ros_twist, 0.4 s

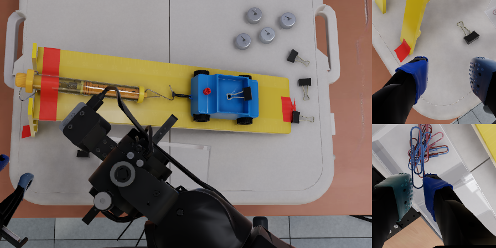R 233 55 83, 11 15 -98, 77 -63 -1, 9. L 222 217 94, 61 -41 -68, -56 -83 0, 37. Camera 204 -35 638, 16 3 -99, 1 -100 -2

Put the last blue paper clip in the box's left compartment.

right_twist: {linear: {x: 0.003, y: 0.002, z: -0.046}, angular: {x: -0.01, y: -0.01, z: 0.04}}
right_gripper: {position: 0.006}
left_twist: {linear: {x: 0.000, y: 0.000, z: 0.000}, angular: {x: 0.00, y: 0.00, z: 0.00}}
left_gripper: {position: 0.037}
